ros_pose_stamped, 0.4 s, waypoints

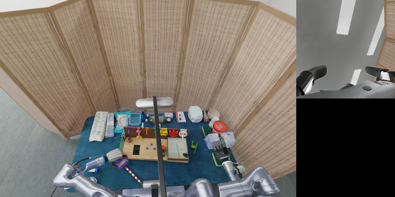R 321 -452 397, 54 2 84, 82 -23 -52, 67, tips -16 86 133, -23 145 135, -28 81 85, -45 82 78, -63 85 73. L 302 236 121, -22 -36 -91, 54 -82 19, 84, tips 0 74 139, 11 150 148, 16 84 79, 34 90 74, 51 88 66. Camera -105 22 1252, 69 -2 -73, -5 -100 -2
right_pose: {position: {x: 0.3205, y: -0.4517, z: 0.3968}, orientation: {x: -0.227, y: 0.167, z: -0.751, w: 0.597}}
right_gripper: {position: 0.0669}
right_thumb: {thumb_x: -0.0155, thumb_y: 0.0862, thumb_z: 0.1326}
right_index: {index_x: -0.0227, index_y: 0.1453, index_z: 0.1347}
right_middle: {middle_x: -0.0282, middle_y: 0.0815, middle_z: 0.0853}
right_ring: {ring_x: -0.0450, ring_y: 0.0823, ring_z: 0.0776}
right_little: {little_x: -0.0631, little_y: 0.0851, little_z: 0.0725}
left_pose: {position: {x: 0.3020, y: 0.2356, z: 0.1212}, orientation: {x: 0.940, y: 0.264, z: -0.159, w: 0.146}}
left_gripper: {position: 0.0845}
left_thumb: {thumb_x: -0.0005, thumb_y: 0.0738, thumb_z: 0.1393}
left_index: {index_x: 0.0108, index_y: 0.1502, index_z: 0.1484}
left_middle: {middle_x: 0.0162, middle_y: 0.0841, middle_z: 0.0792}
left_ring: {ring_x: 0.0341, ring_y: 0.0895, ring_z: 0.0736}
left_little: {little_x: 0.0514, little_y: 0.0877, little_z: 0.0664}

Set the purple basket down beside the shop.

right_pose: {position: {x: 0.3207, y: -0.4515, z: 0.3968}, orientation: {x: -0.227, y: 0.167, z: -0.751, w: 0.598}}
right_gripper: {position: 0.0730}
right_thumb: {thumb_x: -0.0155, thumb_y: 0.0863, thumb_z: 0.1325}
right_index: {index_x: -0.0227, index_y: 0.1452, index_z: 0.1347}
left_pose: {position: {x: 0.2994, y: 0.0793, z: 0.0920}, orientation: {x: 0.987, y: 0.043, z: -0.138, w: 0.067}}
left_gripper: {position: 0.0399}
left_thumb: {thumb_x: -0.0005, thumb_y: 0.0737, thumb_z: 0.1393}
